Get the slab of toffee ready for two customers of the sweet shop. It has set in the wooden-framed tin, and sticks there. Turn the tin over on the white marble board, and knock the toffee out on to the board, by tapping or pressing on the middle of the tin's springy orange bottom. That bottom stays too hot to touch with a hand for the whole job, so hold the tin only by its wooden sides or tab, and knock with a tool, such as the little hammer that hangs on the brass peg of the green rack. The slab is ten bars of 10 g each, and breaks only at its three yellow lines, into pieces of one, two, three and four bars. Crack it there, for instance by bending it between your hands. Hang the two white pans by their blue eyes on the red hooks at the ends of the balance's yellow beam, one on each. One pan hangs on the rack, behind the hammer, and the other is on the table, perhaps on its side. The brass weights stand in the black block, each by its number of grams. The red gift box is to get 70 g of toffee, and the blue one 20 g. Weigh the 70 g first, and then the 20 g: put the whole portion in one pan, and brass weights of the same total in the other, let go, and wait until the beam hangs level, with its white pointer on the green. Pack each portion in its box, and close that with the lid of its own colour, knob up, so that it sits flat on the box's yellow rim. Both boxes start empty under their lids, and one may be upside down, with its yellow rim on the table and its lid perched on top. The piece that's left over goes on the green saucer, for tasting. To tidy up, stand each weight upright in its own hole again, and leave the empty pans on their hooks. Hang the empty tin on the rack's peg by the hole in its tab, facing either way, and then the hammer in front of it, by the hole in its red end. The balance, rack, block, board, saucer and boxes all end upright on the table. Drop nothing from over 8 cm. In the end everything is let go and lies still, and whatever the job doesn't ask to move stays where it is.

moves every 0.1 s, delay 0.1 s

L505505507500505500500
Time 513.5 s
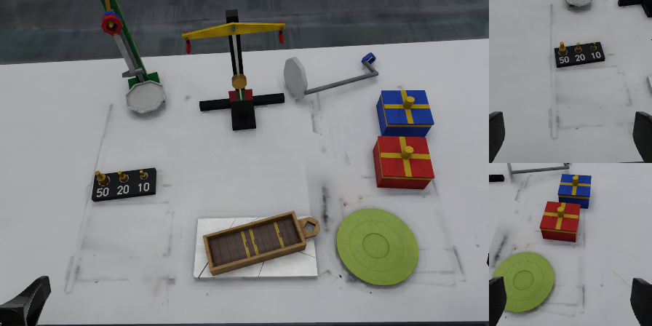C558 R570595275495560580600503504098 L428596271502564577600503494097

L510510515501509499500
L518517524501515499500
L523520529502518499500
L521517526502515499500
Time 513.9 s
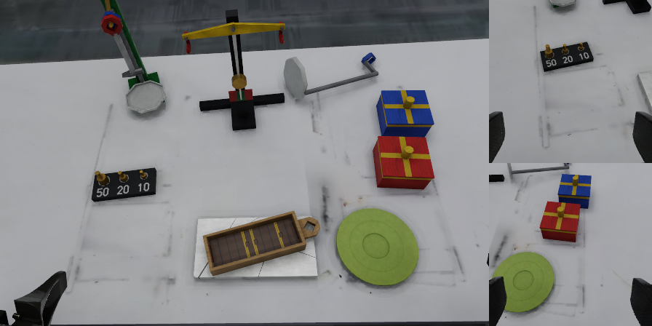C558 R570595275495560580600503504098 L432600276512564576598503482097

L525517524503515499500
L529517523503515500500
L529517521503515500500
L533517518503516500485
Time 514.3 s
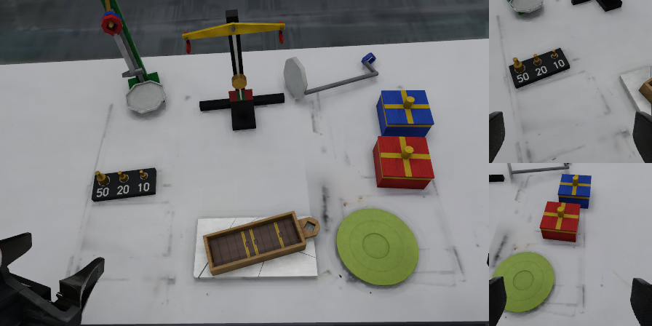C558 R570595275495560580600503504098 L439606283525563574594503466097

L537518515503517499485
L533515512503515499492
L535515509503515499500
L537516508503516499500
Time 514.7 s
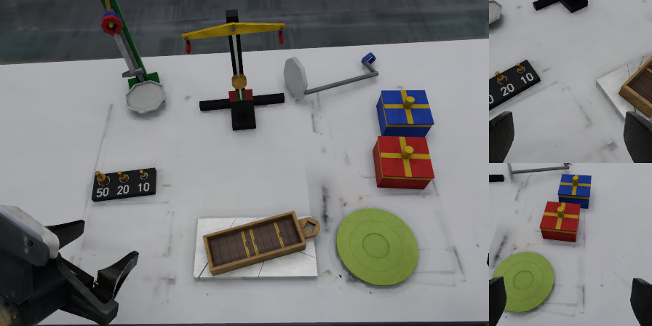C558 R570595275495560580600503504098 L450612288537562569586505450083

L530512506503512500500
L531511505503514499500
L535514504503517500500
L536515504504518500500
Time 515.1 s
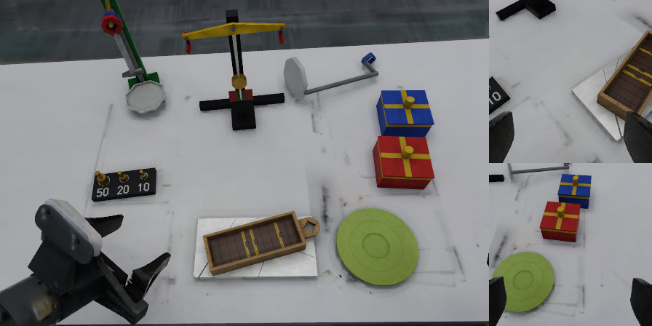C558 R570595275495560580600503504098 L460617290547561564578506437083

L529511501502516498500
L531512499500519497500
L533516497498522497500
L535518498498525496500
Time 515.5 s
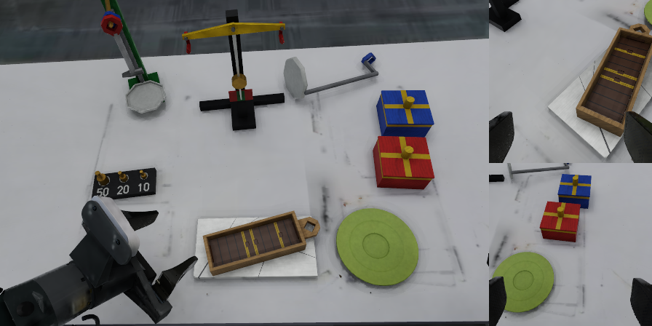C558 R570595275495560580600503504098 L469622292558560555564508424083

L527509500499518495500
L524507502500517495500
L520508502500516496500
L519510503500516496500
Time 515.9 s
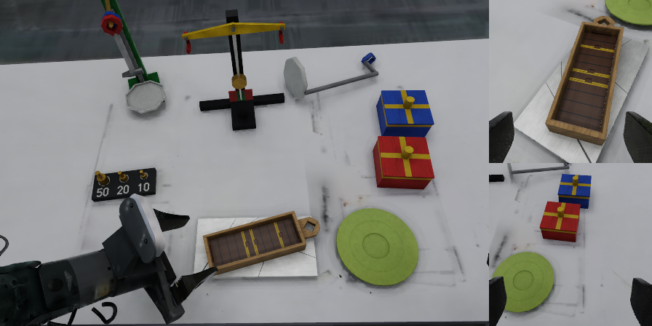C558 R570595275495560580600503504098 L477628291569561540548503412083

L515506502501512497500
L511505501501510497500
L509505502501509497500
L508506502500508497500
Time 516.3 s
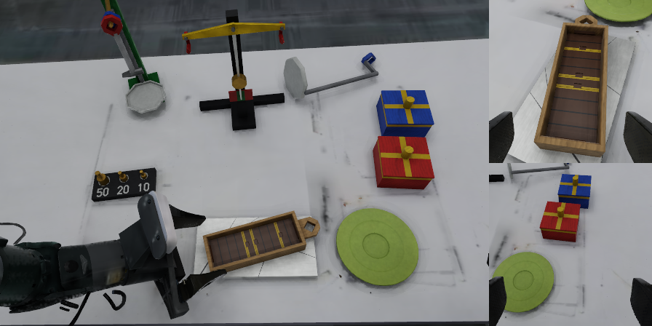C558 R570595275495560580600503504098 L481632292574560530537502407083

L508506502500508497500
L508505501500508497500
L507505502500508497500
L507504501500506498500
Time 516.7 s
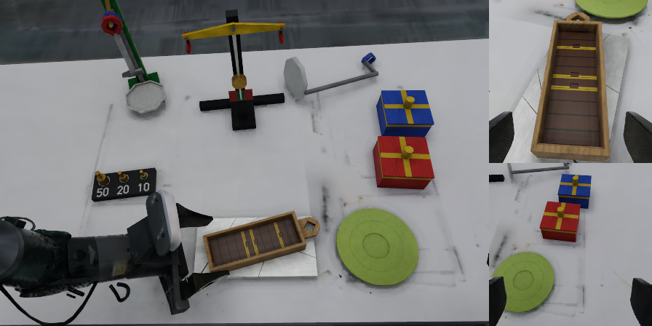C558 R570595275495560580600503504098 L482634293577559524529500404083

L505502500500504498500
L504500500500502498500
L503499500
L503498501
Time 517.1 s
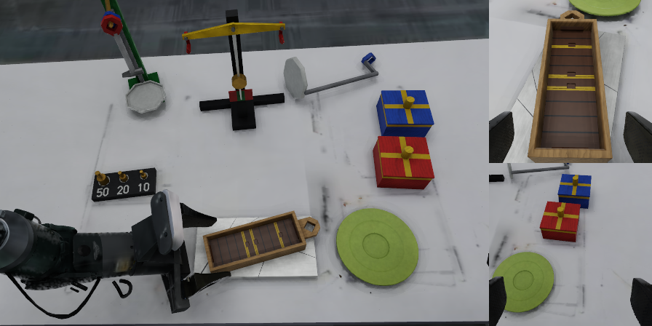C558 R570595275495560580600503504098 L483635292579558521526500403083

L503498501
L503499501
L502499501
hold
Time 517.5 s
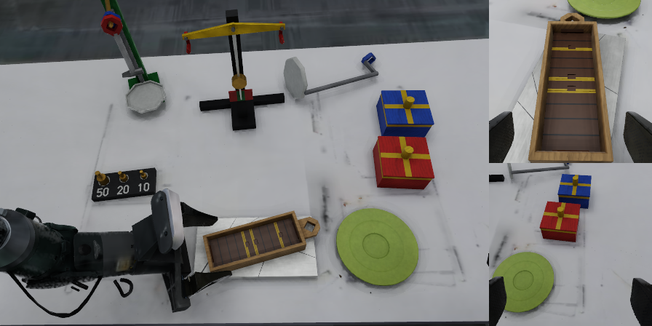C558 R570595275495560580600503504098 L484635293579557521526500403083

hold
hold
hold
L506504501
L513508502
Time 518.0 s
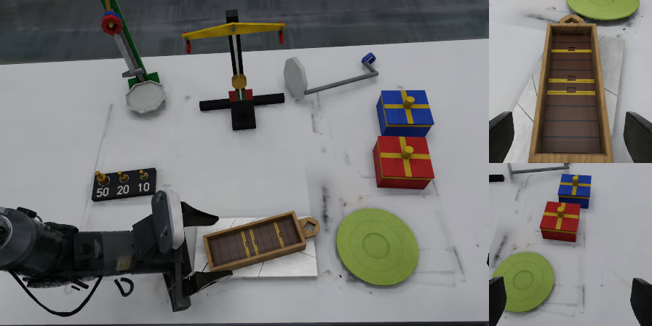C558 R570595275495560580600503504098 L484635293580557520525500403083

L518511503
L519511505
L517509506501499500500
L514508505
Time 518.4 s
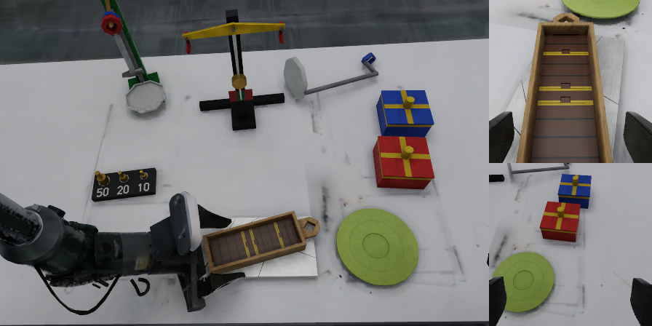C558 R570595275495560580600503504098 L489639293580557519523499403083

L509504504
L504502502
L502500502500499499484
L501500501500499499484
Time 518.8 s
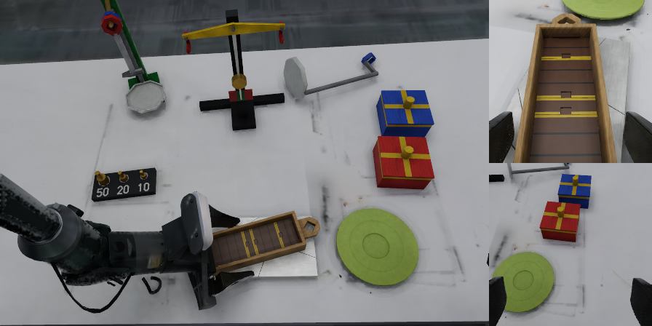C558 R570595275495560580600503504098 L492641294580557519523500403079

L501499501500499500492
hold
hold
hold
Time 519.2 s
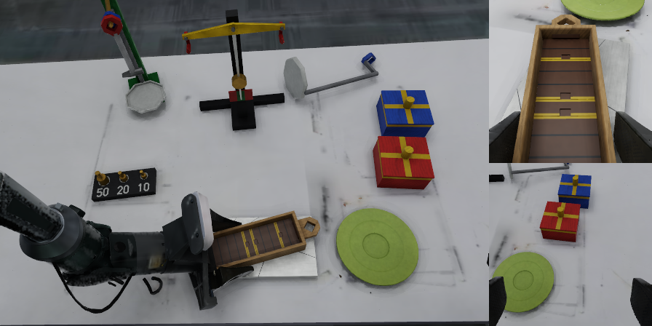C558 R570595275495560580600503504098 L492641294580557519524500403068

R498498508504495497500
R496496516507490494500
R492493524511485492500 L499500500500500500481
R491492528513483489500 L499501500500500500481
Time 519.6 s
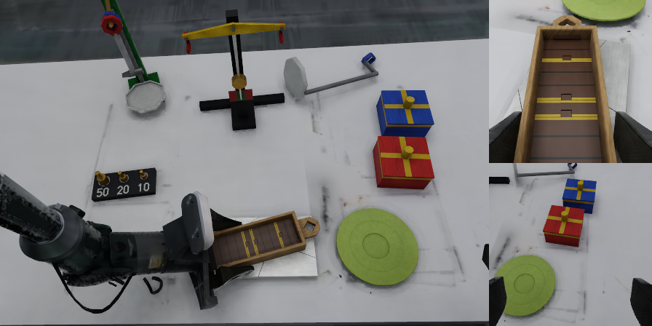C558 R569595277491557582599500511098 L492640294580557520524500403063

R489492529514483488500 L500501500500500500490
R487492528514483488500 L500501499500500500491
R484492526514483487486 L499493500500500500491
R482492525515484487486 L499486500
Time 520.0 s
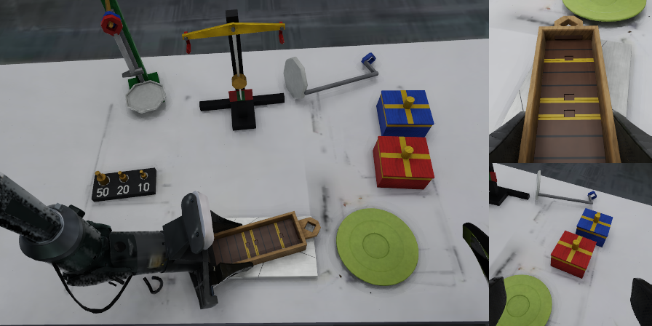C558 R565594286480546586595486529095 L492640294580557520524500403059

R479492523515484487493 L502480499494496495490
R477492522516484487500 L506476497489493490490
R475492520516483487500 L509474497485491486490
R473492518516484487500 L510472496484490484490
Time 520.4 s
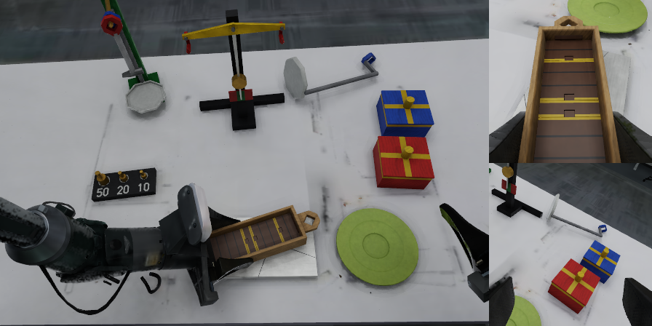C558 R559592293470536588585469542084 L492636295580556521530493405059

R471492516516484487500 L511470496484490482490
R470492514516484487500 L511469495484490481490
R469492512517484487500 L510469496483490481490
R468492510517484487500 L510469497483490482490
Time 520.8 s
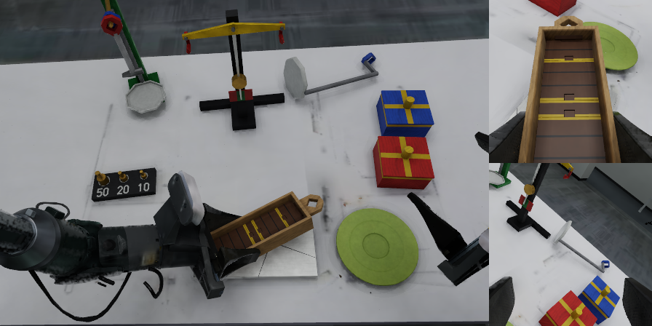C558 R550591298459527587572451549084 L495629294585548522539471413059

R467492508516483487500 L510468498483490482490
R467492507516483487500 L510468498484490481490
R467492506516483488500 L509468498484490481490
R468493504516482488500 L508467499484490481490
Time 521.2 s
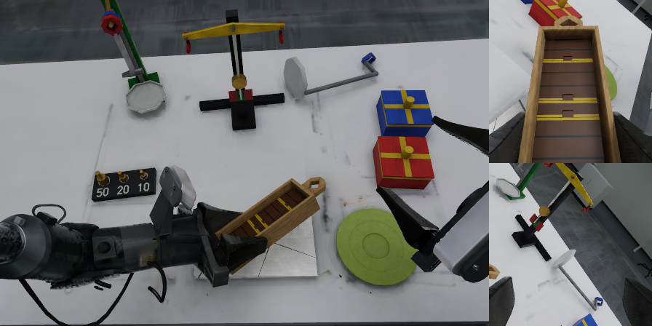C558 R540589301448520583554433550084 L497622294589538525543449426059

R468494503515482488500 L507467500484490481490
R469495502514481489500 L507467500483490481490
R470493502514481490500 L506467500483491481490
R471491503514481491500 L506467501484491481490
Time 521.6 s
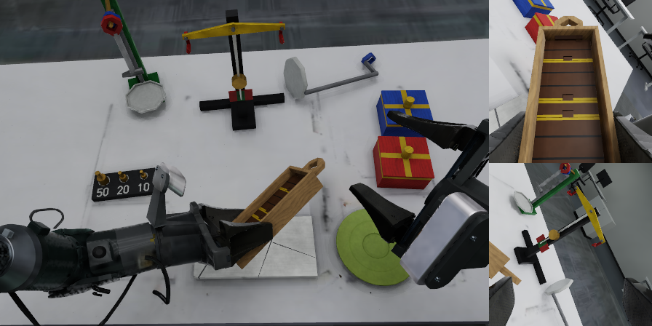C558 R531588303436516575533418546084 L499615294591529530541429443059

R472491502514481490500 L505467501484491481490
R475492503515482490500 L504467501484491481490
R477493503515482490500 L503467502484491480490
R479494503515481490500 L502468503484491480490
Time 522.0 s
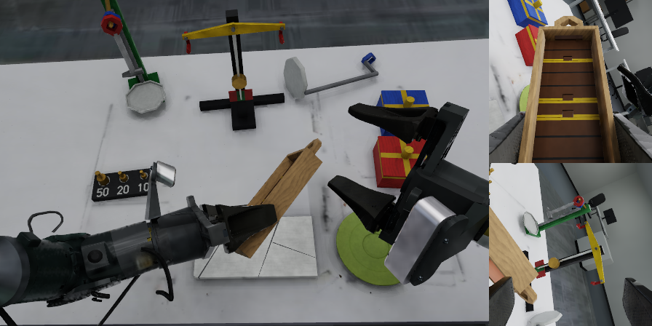C558 R523586304423514563515409538084 L501607295591520536534414463059

R481495503514481490500 L502468503484491481490
R482497503514481490500 L501468503485492481490
R484498503514481491500 L500469504485492481490
R486499503514481491500 L500471505485492482490
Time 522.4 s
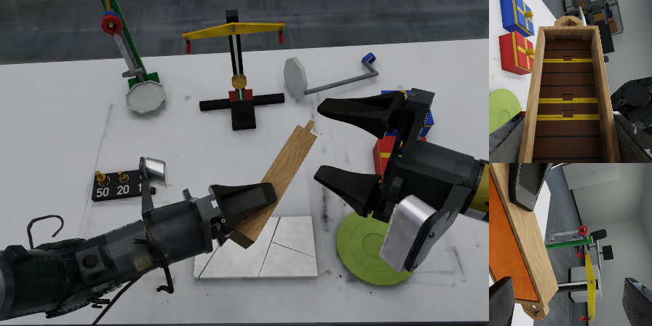C558 R517586305414515548497403526084 L502599296590511542520403484059

R491500502509486494500 L500478503490494487490
R495498500505492497500 L499479504491495487490
R498499500501497499500 L500478504492495488490
L500477504492496487490
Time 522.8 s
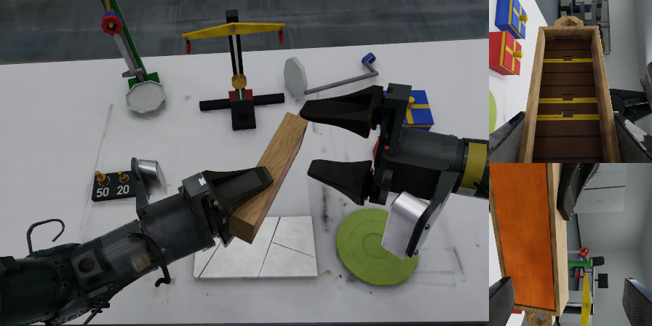C558 R514586306409517537488402516084 L501595297587507548508400500059

L500480503496497490490
L501480503497497491490
L501479503497497490490
L501478504496497489490
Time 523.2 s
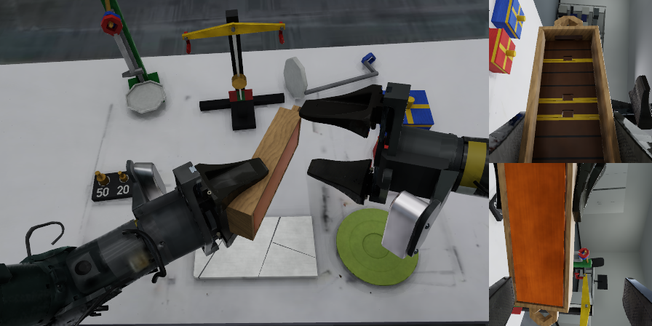C558 R514586306409518537487402515084 L501593297586505552501400509059

L501477505496497489490
L501478504497497490490
L502481503499498493490
L502484502501499495490
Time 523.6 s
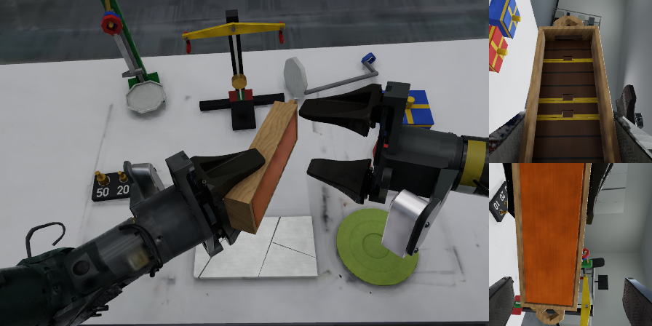C558 R514586306409517537488402516084 L501590298584503555493402516059

L502486501503500496490
L502486501503500496490
L502485501504500495490
L502487500503500496490
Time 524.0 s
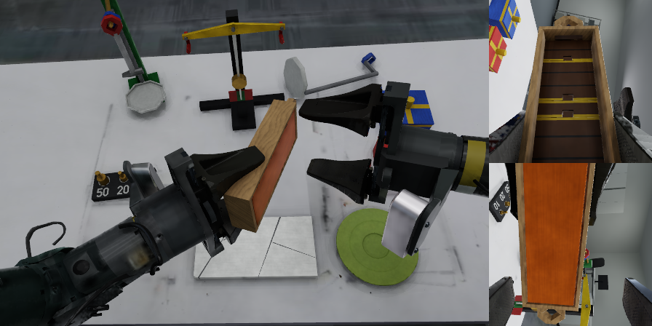C558 R514586306409517537488402516084 L501589298583503555492402517059

L501490500503501497490
L500494500
L500497500
hold
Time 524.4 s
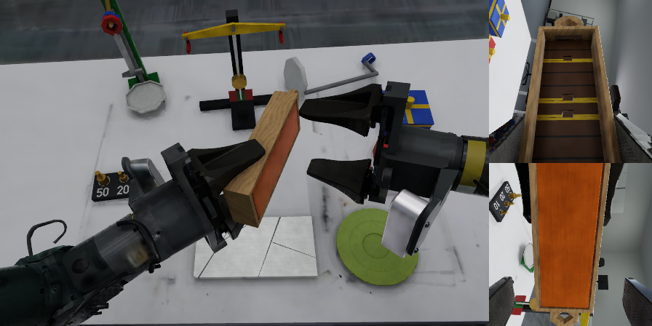C558 R514586306409517537488402516084 L501587299583499555489402515059

hold
hold
hold
R491501502
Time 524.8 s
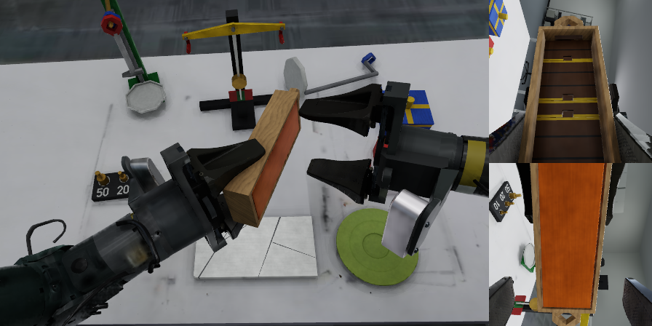C558 R514586306409517537488402516084 L501586299584499555489402515059

R484503505
R485503506
R487503508500502501500
R488502507
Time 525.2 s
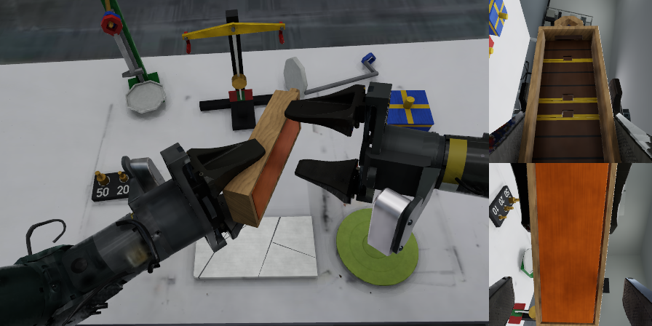C558 R510587307408517535488402516084 L501586298584499555489402515059

R489502507
R490502507
R492502506
R493502505
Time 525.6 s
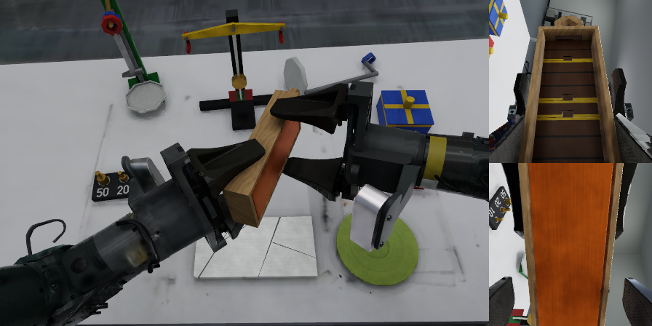C558 R506587308408517535489402517084 L501586298584499555489402515059

R493502505
R492502505
R494501504
R497501503
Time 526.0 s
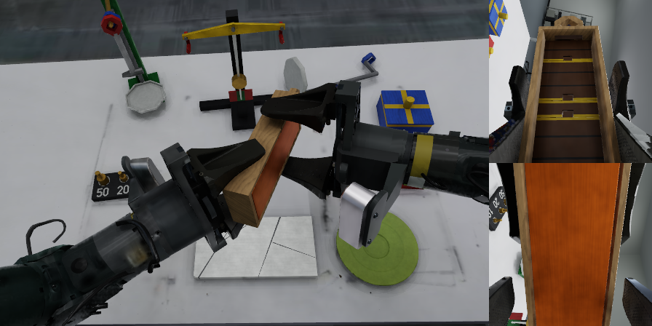C558 R503588309408517535489402517084 L501586298584499555489402515059

R499500502500501500483
R500500502500501500483
R500500502500501500490
hold
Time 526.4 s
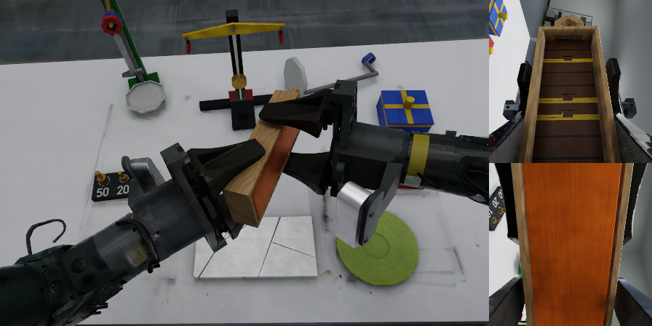C558 R503588309408517536489402517068 L501586298584499555489402515059

hold
hold
hold
R500501500500500499482
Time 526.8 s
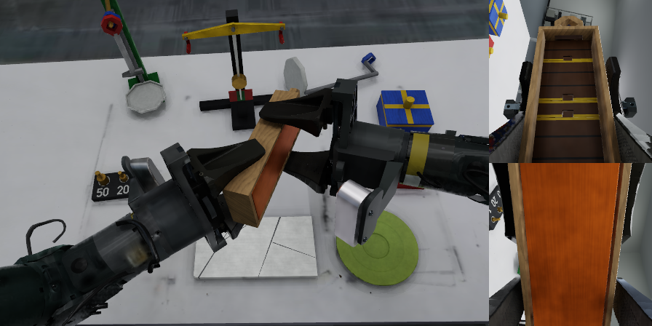C558 R503588310408516536489402517067 L501586298584499555489402515059

R500500500500500499482
R500500500500500500490
R500500500500500500491
R500500499500500500491
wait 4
L500500500500500500524
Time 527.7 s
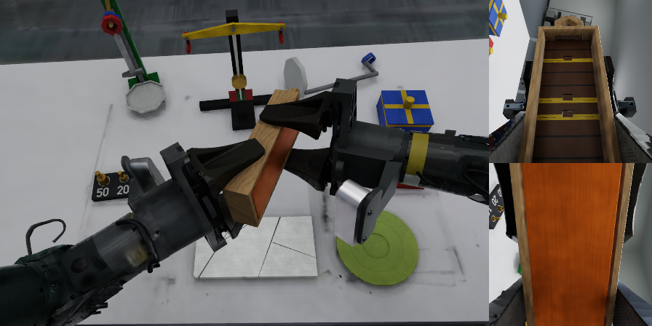C558 R503588310408517536489402517059 L501586299584499555489402515059

L500500500500500500523
L500501500500500500516
R499497499 L499505500
R499497499 L499506500
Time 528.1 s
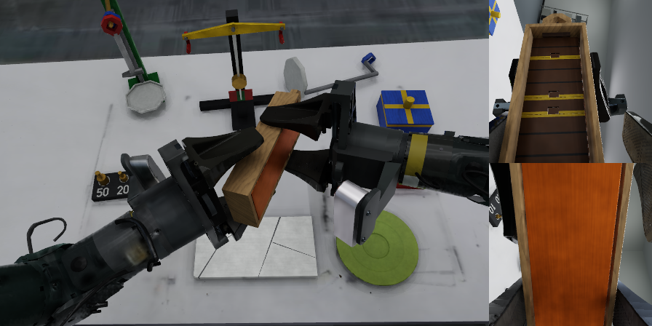C558 R503589310409518537488402518059 L502584299584496555487402513081

R499497499 L499506499
R499497499 L499505499
R499497499 L499505500
R499497499 L499505500
L489505493
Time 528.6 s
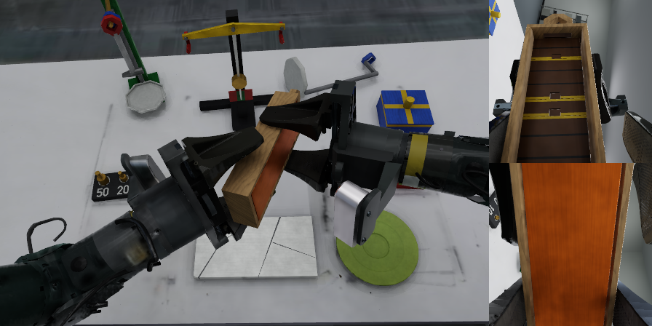C558 R503589310409518537488402517059 L502584299584496555487402513081

L479505486
L471504481
L469503480
L471499490502496507500
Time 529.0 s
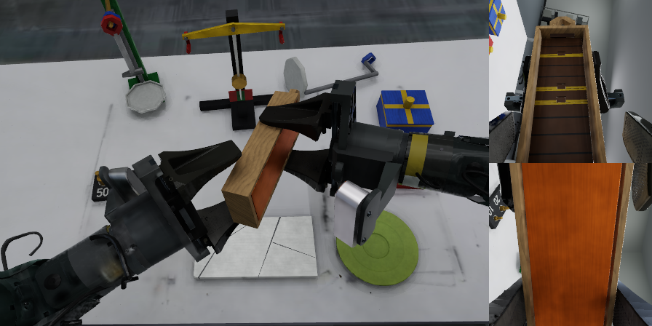C558 R503588310409517537488402517059 L495585295583497555487402513081

L473495499505491513500
L474496510507488518500
L474498516508486519500
R498508500495504497490 L476498522508486519500
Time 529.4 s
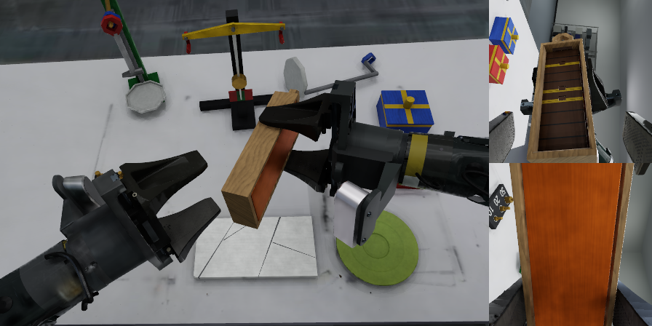C558 R503588310409517536488402517059 L486585294579505562501400507081

R496516500491508494490 L476499525508486519500
R496525500486512491490 L477501528507486520460
R499530501484515489490 L478503530507486520460
R500531501483516488490 L478505532507487521468
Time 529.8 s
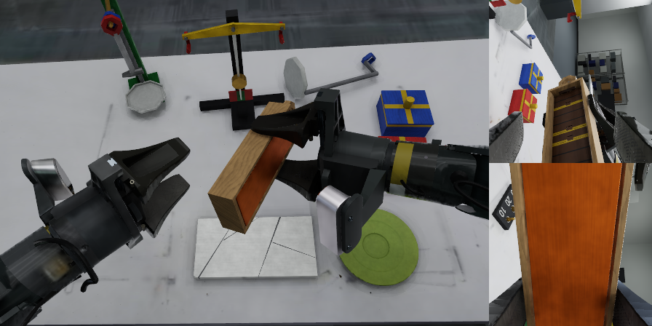C558 R501593309412526540484405527059 L478586301567515573523403500058

R501531500482516488490 L478507535507488521487
R502530499482516488490 L479510537506488521500
R501526499483516489490 L479512538506489522500
R501524499484515489490 L479512539506489522500
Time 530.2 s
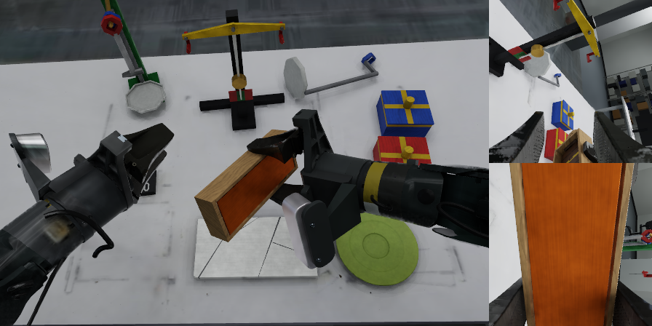C558 R500603307424546547478415548059 L470589312552523582545411497036

R501525498483515488490 L479510540506489521500
R502519500488510491490 L486504529505492514500
R503519498488510491490 L485503529505492513500
R502519497487511490490 L483505533506491515500
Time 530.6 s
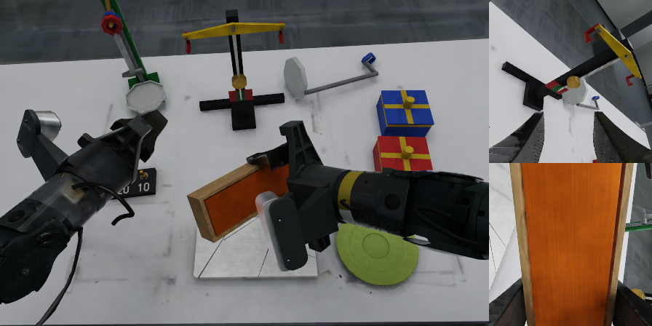C558 R500610306436560548478426564059 L464595322537531588565424499036

R501514498490508491490 L487503527505493512500
R503516497489509490490 L485503530505492514500
R503519495488509489490 L483505534505491516500
R502515496491507491490 L486503527504493513500
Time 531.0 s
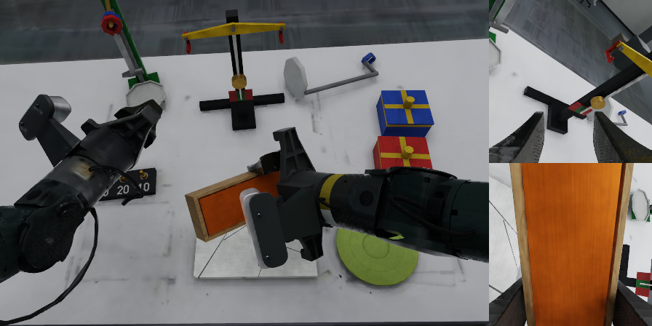C558 R499614305447571545480437575059 L460598331526533591577436502036

R503516496489509490490 L485504529505492514500
R503517495487510489490 L483505533505491516500
R503520493484512487490 L481507539506489520500
R504522491483513487490 L479507540506488521500
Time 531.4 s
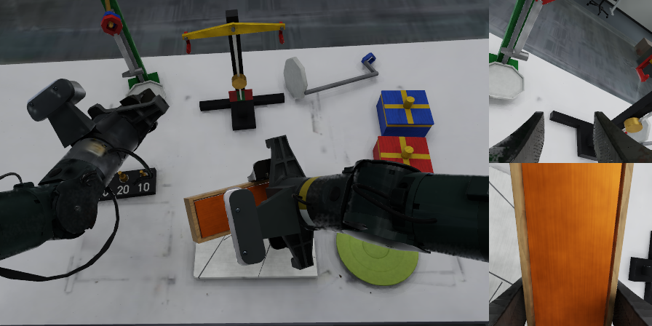C558 R499620303458582540483450585059 L455602340513533594587451506036

R504522490483513486490 L479507539505487522500
R505521490483512486490 L480507537505487522500
R505520490483512486490 L481506536505487522500
R506519490484511487490 L483505532505488520500
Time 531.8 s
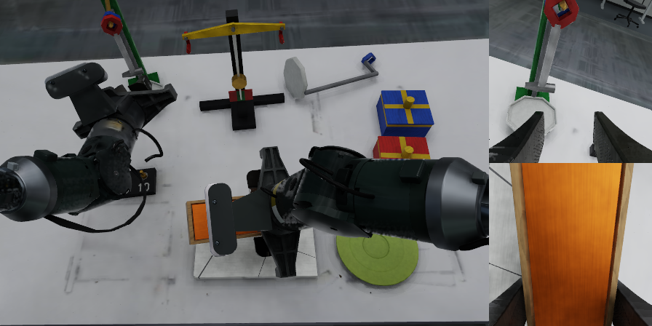C558 R498626300474592528492469595059 L449606353493530595595474515036

R506514492488508489490 L487502523504491515500
R506512493489507490490 L489501519503492512500
R506511494490506491490 L491500517503493511500
R507510494491506491490 L492500516503493510500
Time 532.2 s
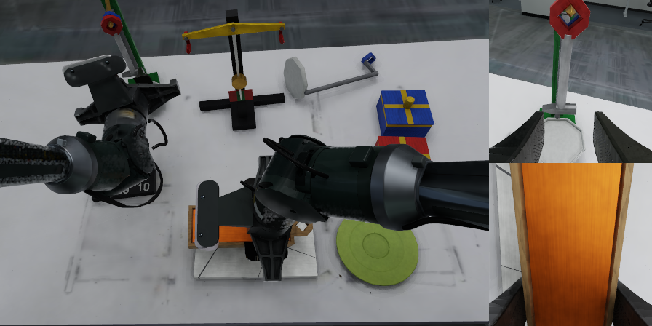C558 R498631297485597517499483599059 L445608360480525595597491523036

R508509495492505491490 L492500514503494509500
R508506497494503493490 L494499509502495505500
R508506497494503493490 L497497505502497502500
R508507497494503493490 L498496503
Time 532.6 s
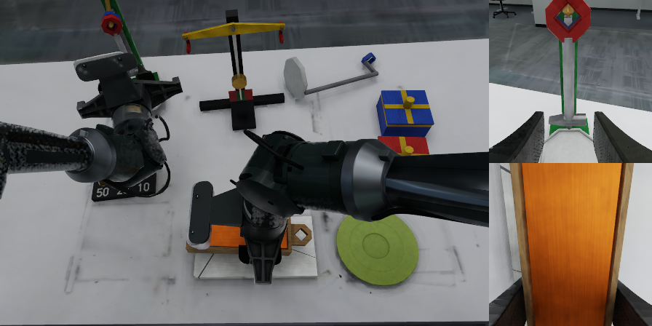C558 R498633295491599510504491599059 L443609364474521594596500527036

R509509497493504492490 L498497502
R509509497492505492490 L499497502
R509508497492504492490 L499497502
R509505498494503494490 L499497502
